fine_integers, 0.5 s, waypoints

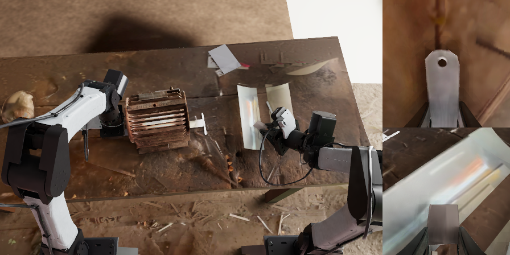R 357 -242 28, 56 62 -55, 74 -68 -1, 26. L 355 238 19, -1 9 -100, 99 13 1, 24. Camera 5 9 872, 39 -1 -92, -1 -100 1
35697,-24213,2796,-22633,-9904,-12154,2615,35452,23828,1901,-20332,-23093,-985,2415

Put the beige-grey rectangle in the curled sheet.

35697,-24213,2796,-22553,-10050,-12118,4132,35452,23828,1901,-20228,-23185,-1042,0
